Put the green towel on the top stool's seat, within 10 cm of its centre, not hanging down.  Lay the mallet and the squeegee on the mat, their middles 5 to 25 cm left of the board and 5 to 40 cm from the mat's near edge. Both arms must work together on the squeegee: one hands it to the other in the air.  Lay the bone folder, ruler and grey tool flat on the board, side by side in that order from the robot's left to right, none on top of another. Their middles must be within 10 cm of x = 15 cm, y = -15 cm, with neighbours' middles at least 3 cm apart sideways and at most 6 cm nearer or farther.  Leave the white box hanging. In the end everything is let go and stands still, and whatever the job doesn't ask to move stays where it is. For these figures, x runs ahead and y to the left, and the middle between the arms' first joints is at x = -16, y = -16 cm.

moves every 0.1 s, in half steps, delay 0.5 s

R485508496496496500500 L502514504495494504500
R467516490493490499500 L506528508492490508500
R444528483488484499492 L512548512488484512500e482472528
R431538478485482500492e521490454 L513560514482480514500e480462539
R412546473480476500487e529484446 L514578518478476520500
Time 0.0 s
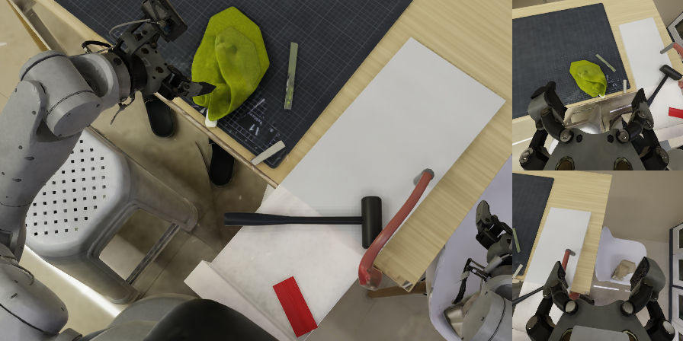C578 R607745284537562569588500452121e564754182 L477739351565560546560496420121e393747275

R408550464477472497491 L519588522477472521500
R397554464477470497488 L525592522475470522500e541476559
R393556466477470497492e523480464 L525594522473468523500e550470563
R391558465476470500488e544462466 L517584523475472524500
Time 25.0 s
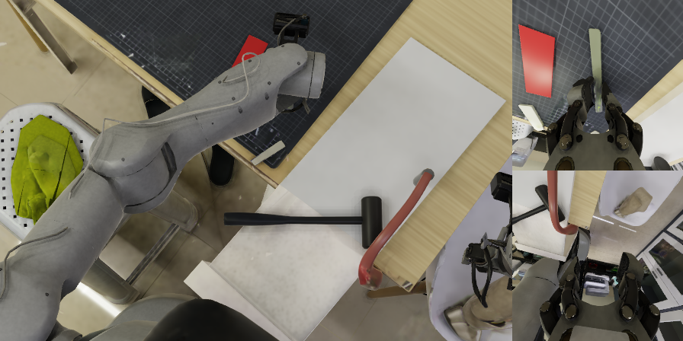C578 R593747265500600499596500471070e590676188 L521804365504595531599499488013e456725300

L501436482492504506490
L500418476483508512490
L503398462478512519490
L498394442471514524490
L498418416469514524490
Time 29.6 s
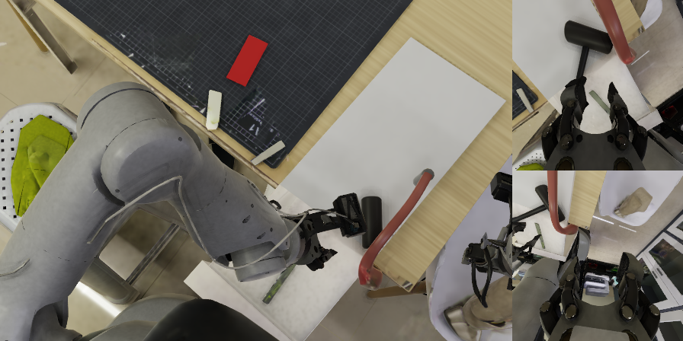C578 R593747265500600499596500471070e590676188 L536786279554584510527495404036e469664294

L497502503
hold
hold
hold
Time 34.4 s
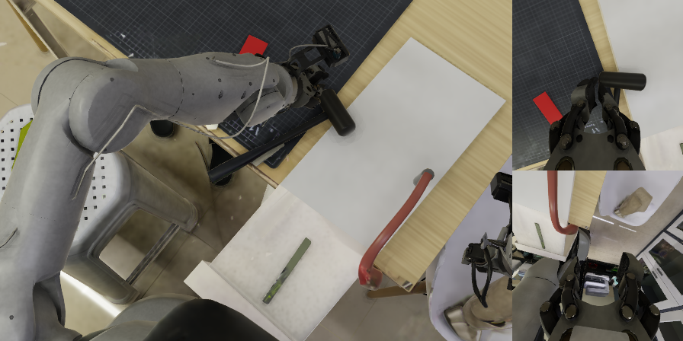C578 R593747265500600500596500471070e590676188 L533786359552579534555500417000e452680310

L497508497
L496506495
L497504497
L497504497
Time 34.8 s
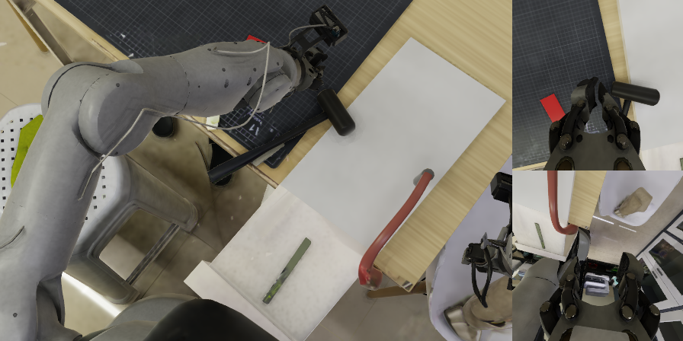C578 R593747265500600500596500471070e590676188 L534787365549579537562499421000e453683310

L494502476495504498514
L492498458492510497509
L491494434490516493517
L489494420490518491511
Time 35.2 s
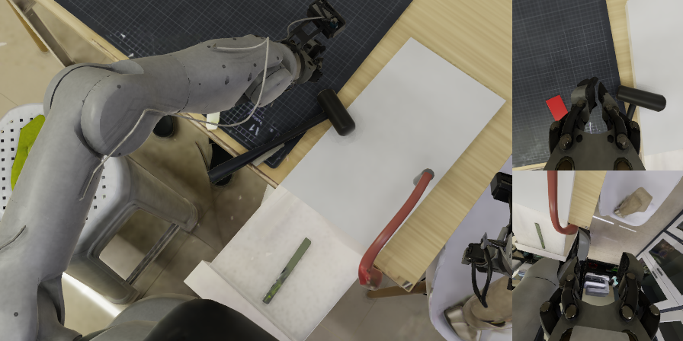C578 R593747265500600500596500471070e590676188 L533786369548578540564500424000e453684310

L484506409485518491521
L485510406485520491516e454498514
L486514423489518494517e459508511
L492514438490512491510
L496510467496506495505
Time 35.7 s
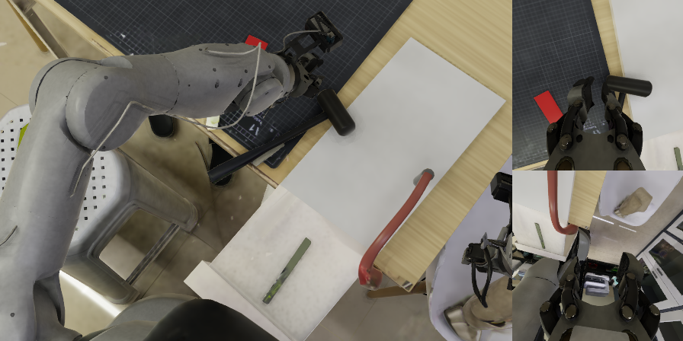C578 R593747265500600500596500471070e590676188 L532786358554578531558493419015e449681311

L497506488
hold
hold
L502520504
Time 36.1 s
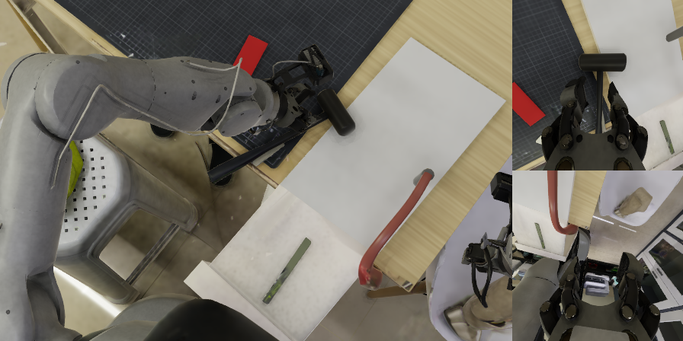C578 R593747265500600500596500471070e590676188 L530788341561577517546483413039e442680313

L502542505
L501552502
L499548498
L501534497
L502524499e498526501
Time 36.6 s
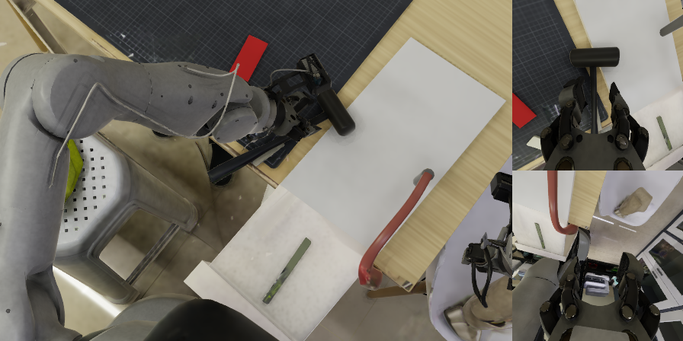C578 R593747265500600500596500471070e590676188 L529789338562577515544481412041e441680313

L503510501499500498460e495516502
L498504501497498499460
L499500503500500500472
L500500500500500500483
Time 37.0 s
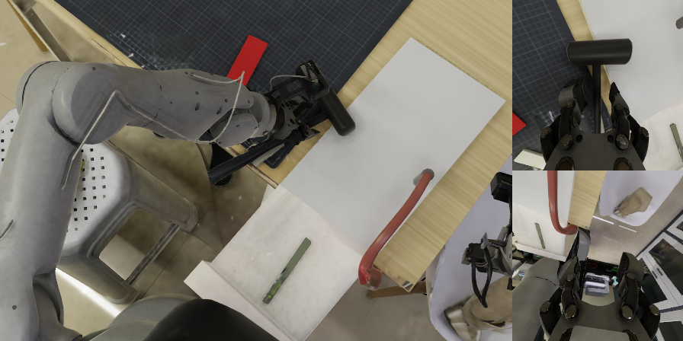C578 R593747265500600500596500471070e590676188 L529799339562577515544481412041e444687314

L500500500500500500483
L500500500500500500483
hold
hold
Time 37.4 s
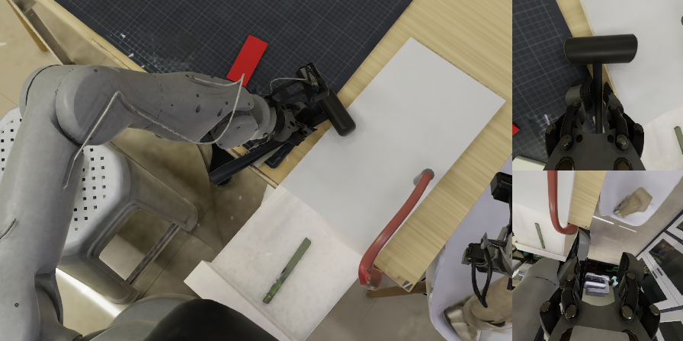C578 R593747265500600500596500471070e590676188 L530801339563577514544480412018e444690314

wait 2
L500484504
L500468509
L502450530505492502490
L503444547509484505490
L505456566510478507490
L507468582510476509490
L508482597510476509490e516518497
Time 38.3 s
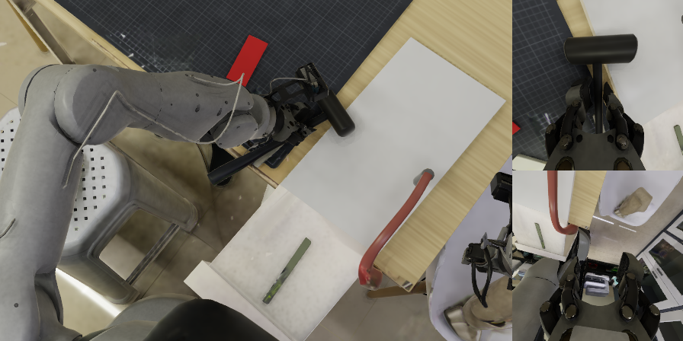C578 R593747265500600500596500471070e590676188 L529800339562577514544480412019e443689314

L508488603512476508490e521532497
L504500603513472510490
L505508596511472510490
L508522577510478509490
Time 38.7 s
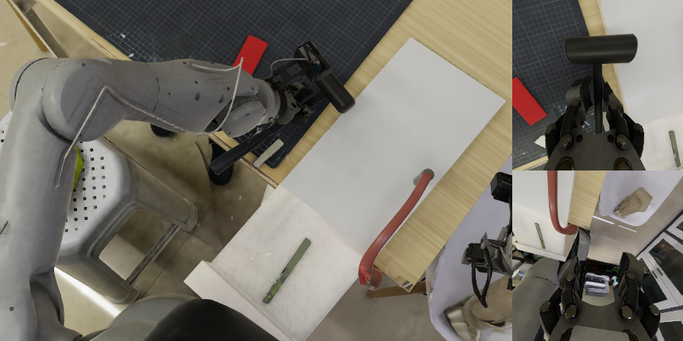C578 R593747265500600500596500471070e590676188 L528792349555580525556488418019e443684313

L506536563510480507490
L502540534507486506490
L503536516504492505490
L503528507
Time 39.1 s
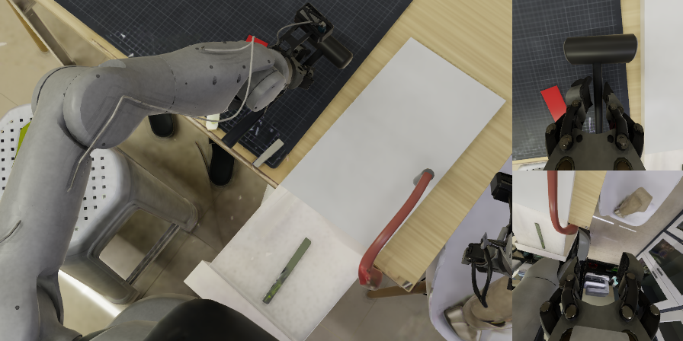C578 R593747265500600500596500471070e590676188 L528792367544581539569498428019e448689313

L502522505
L501510502502498499525
L500502500502498499524
L499502498500500500519
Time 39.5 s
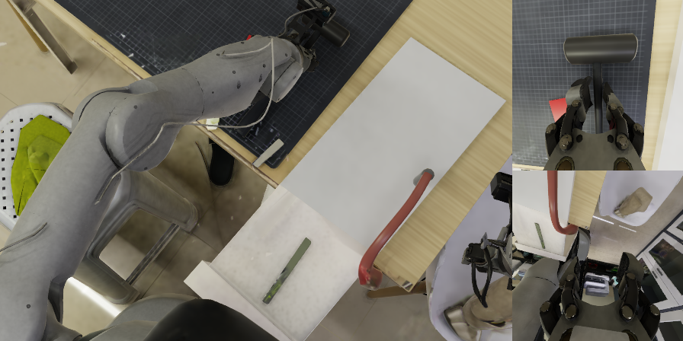C578 R593747265500600500596500471070e590676188 L528799380532581550579506439019e458701308

hold
hold
hold
hold
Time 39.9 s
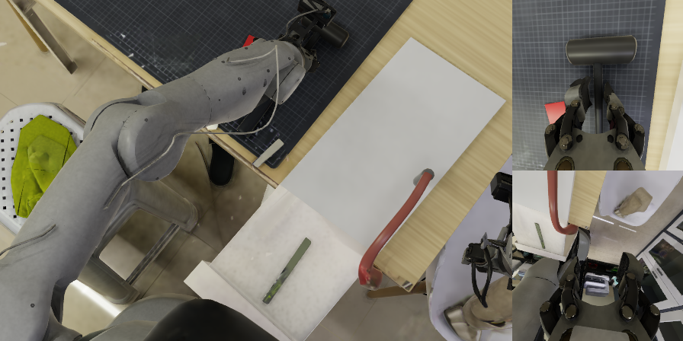C578 R593747265500600500596500471070e590676188 L529802381531580551580507440022e460706306

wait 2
L498482495
L498462490
L497434479495504502500
L494418467487506506500
L481416441482508510500
L471422419480508513500
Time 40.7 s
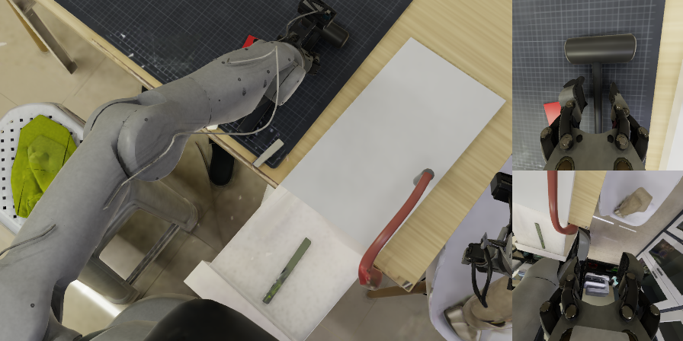C578 R593747265500600500596500471070e590676188 L528802380531580551580507440041e459704306

L464450393479510516500e446428511
L461472386480510513500e443452510
L463500374477510512500
L463512376478510514500
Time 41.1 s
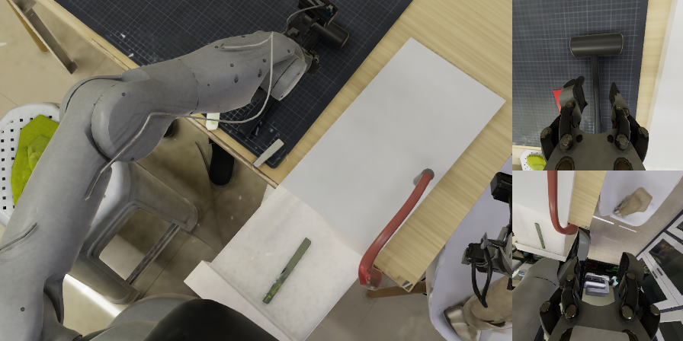C578 R593747265500600500596500471070e590676188 L527792376530584546578506438041e455693310

L465532391480510513495
L468548407482508510495e486522508
L473554433486504508500e493534510
L480554445486504508500
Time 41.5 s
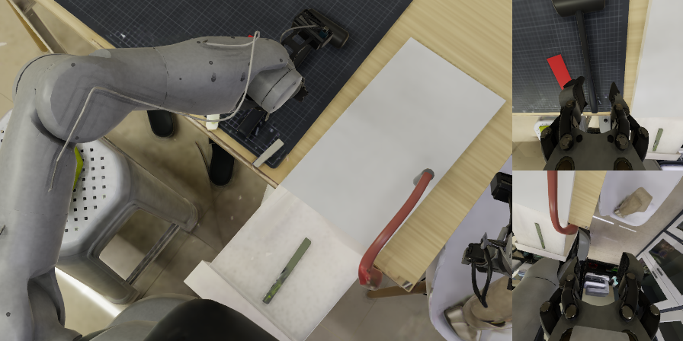C578 R593747265500600500596500471070e590676188 L518782353521593529574504432041e445678312

L491530474493502505500
L499510492
hold
hold
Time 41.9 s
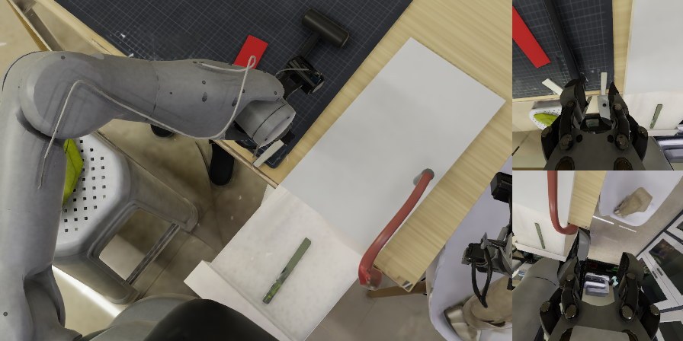C578 R593747265500600500596500471070e590676188 L512789333515598516569501428037e442677313

hold
hold
L501524497500494500500
L500546496500490500500
